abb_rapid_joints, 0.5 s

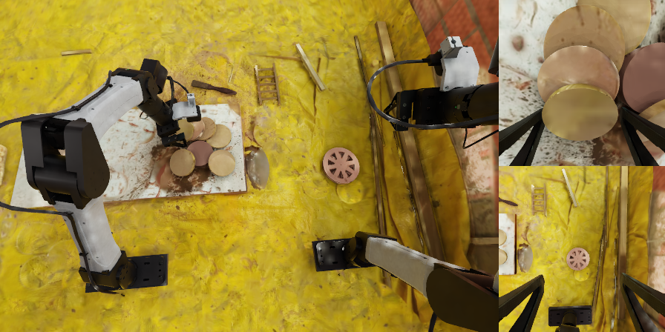R joints -13 77 97 -83 -5 -12, 275 -360 314, 46 -2 -89, 0 -100 2, 98. L joints -13 129 98 -58 16 65, 408 167 23, -6 -27 -96, -97 -19 11, 97. Camera 59 -8 719, 30 -5 -95, -8 -100 2
T_ROB_R: MoveAbsJ [-13.1,77.0,97.2,-83.3,-4.8,-12.4], vmax, fine, tool0;
T_ROB_R: g_MoveTo 98.2;
T_ROB_L: MoveAbsJ [-13.0,129.4,98.1,-58.3,16.1,64.8], vmax, fine, tool0;
T_ROB_L: g_MoveTo 97.4;

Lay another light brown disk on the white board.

T_ROB_L: g_MoveTo 75.7;
